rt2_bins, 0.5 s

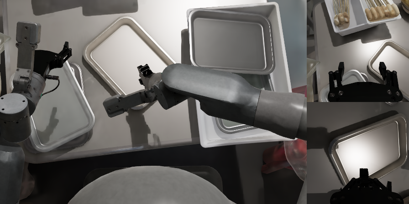R 405 19 94, 31 30 -90, 83 38 41, 0. L 460 238 225, 79 -10 -60, -14 -99 -2, 69. Camera 118 -2 1200, 20 0 -98, -2 -100 0

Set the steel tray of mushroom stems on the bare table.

0 110 97 115 142 122 172 159 128 128 128 128 128 128 0
